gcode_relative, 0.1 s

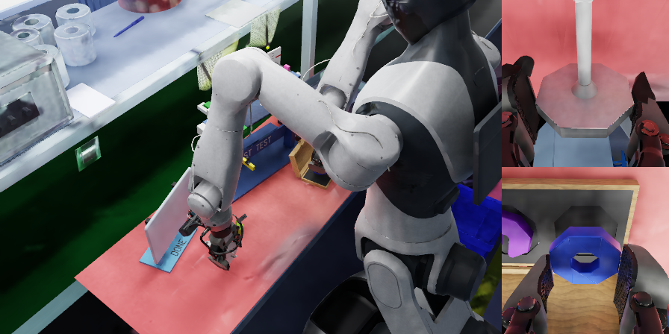R 291 -88 59, -1 0 -100, -24 97 0, 50. L 255 372 64, -12 -10 -99, 17 -98 8, 68. Camera -311 890 1140, 49 -52 -69, -73 -69 0

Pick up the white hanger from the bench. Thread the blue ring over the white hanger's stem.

T1 G91 G1 X0.8 Y1.0 Z2.6 A0.0 B-0.1 C0.2 S36.2
T2 G91 G1 X0.3 Y-1.1 Z0.1 A-0.1 B-0.4 C0.0 S52.4
